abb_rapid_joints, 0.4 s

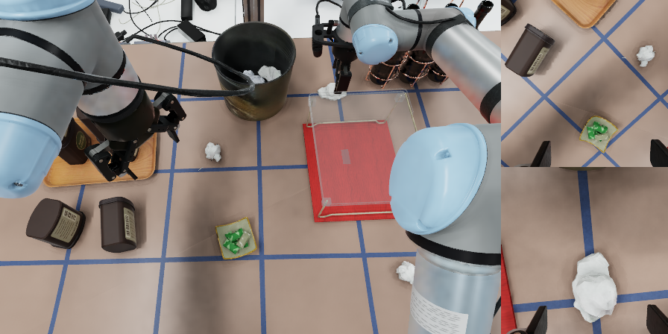R joints 90 -42 61 -111 -90 -84, 793 -228 65, 2 0 -100, 100 -9 2, 88. L joints -100 -83 -97 -88 91 -56, 424 173 336, 0 0 -100, 72 -70 0, 87. Camera 183 1 804, 42 3 -91, -1 -100 -4
T_ROB_R: MoveAbsJ [90.5,-42.3,60.9,-111.4,-90.4,-84.4], vmax, fine, tool0;
T_ROB_R: g_MoveTo 87.6;
T_ROB_L: MoveAbsJ [-99.6,-83.3,-96.7,-88.2,90.7,-55.9], vmax, fine, tool0;
T_ROB_L: g_MoveTo 87.0;

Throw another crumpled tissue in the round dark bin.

T_ROB_R: MoveAbsJ [90.2,-41.1,59.5,-110.1,-90.6,-85.3], vmax, fine, tool0;
T_ROB_L: g_MoveTo 87.6;
